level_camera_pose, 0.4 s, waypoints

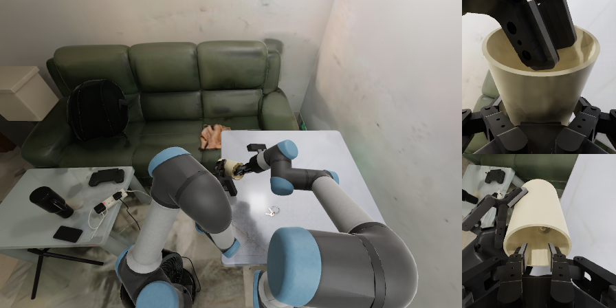R 38 801 527, -60 79 16, 77 50 41, 27. L -20 842 581, 29 29 91, 33 87 -38, 80. Camera 1259, 0 78 62, 100 0 0
R509700382440579516577550541027 L495710395529529591533587462080

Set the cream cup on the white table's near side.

R517695375441579516576549542027 L495710395529529591533587462040
